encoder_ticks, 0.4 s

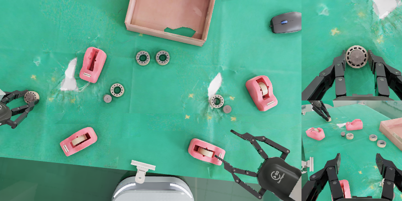R joints 33 -32 -32 57 -22 -67 -35, 379 -166 174, 50 81 -31, 85 -52 1, 64. L joints -99 42 145 -30 -16 49 14, 492 379 18, 41 -34 -85, -64 -77 0, 39. Camera 451 2 709, 5 1 -100, 1 -100 -1
2423,1684,1684,2700,1795,1284,1653,64,916,2525,3694,1708,1870,2604,2210,39

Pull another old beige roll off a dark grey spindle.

2423,1684,1684,2700,1795,1284,1653,65,837,2497,3728,1621,1900,2571,2191,30
